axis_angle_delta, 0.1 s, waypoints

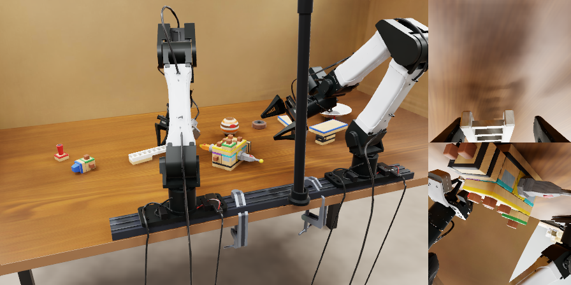R 204 -74 116, 17 89 -42, -94 2 -34, 95. L 350 216 28, -16 39 -91, -96 -29 4, 51. Camera -722 420 517, 87 -30 -40, -33 -95 -1

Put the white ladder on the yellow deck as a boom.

right position: 0.0 0.1 -0.1; rotation: -0.77 0.19 0.61 0.2; gripper: 9.6
left position: 0.4 -0.1 2.6; rotation: -0.07 -0.98 -0.20 1.8; gripper: 5.2
